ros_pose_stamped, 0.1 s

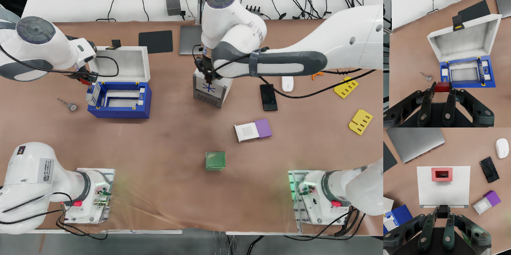R 432 -30 240, -1 1 -100, -44 -90 -1, 27. L 410 477 273, 23 25 -94, -9 -96 -28, 36. Camera -16 32 933, 31 2 -95, 0 -100 -2
right_pose: {position: {x: 0.4318, y: -0.0298, z: 0.2398}, orientation: {x: -0.975, y: 0.223, z: 0.004, w: 0.006}}
right_gripper: {position: 0.0266}
left_pose: {position: {x: 0.4101, y: 0.4775, z: 0.2729}, orientation: {x: -0.983, y: 0.063, z: -0.109, w: 0.134}}
left_gripper: {position: 0.0358}

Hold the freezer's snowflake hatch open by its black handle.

right_pose: {position: {x: 0.4315, y: -0.0305, z: 0.2330}, orientation: {x: -0.974, y: 0.226, z: -0.001, w: -0.001}}
right_gripper: {position: 0.0000}
left_pose: {position: {x: 0.4296, y: 0.5062, z: 0.2946}, orientation: {x: -0.988, y: 0.024, z: -0.139, w: 0.060}}
left_gripper: {position: 0.0000}
